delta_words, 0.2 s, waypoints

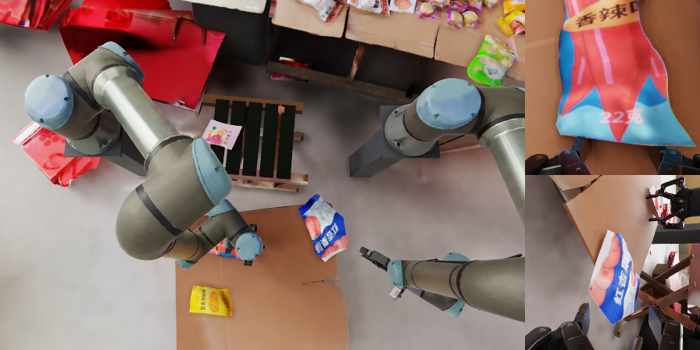R 366 1194 -53, -74 49 47, -41 -87 26, 64. L -32 1255 -26, 0 100 0, 14 0 99, 65. Camera 1426, 1 98 18, 100 -1 0

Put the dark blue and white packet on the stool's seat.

R right 0 tipaway 0 close 1 L left 26 up 2 near 1 tipaway 0 open 1
